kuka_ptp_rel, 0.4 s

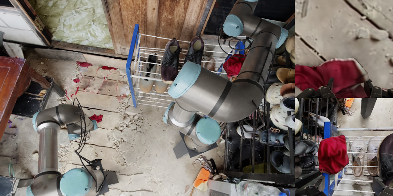R joints 38 -94 107 -107 -99 -23, 357 -621 244, -9 -15 -98, 48 86 -17, 88. L joints 88 22 67 -180 -96 -11, 506 391 -649, 2 -10 -99, -15 98 -10, 60. Camera -83 22 1146, 33 -13 -94, -36 -93 0

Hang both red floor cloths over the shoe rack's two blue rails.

R: PTP_REL {A1 0.00, A2 0.00, A3 0.05, A4 -0.03, A5 0.00, A6 0.00}
L: PTP_REL {A1 -1.25, A2 -15.79, A3 18.30, A4 -3.43, A5 0.94, A6 -15.39}
L: GRIP(20.2)
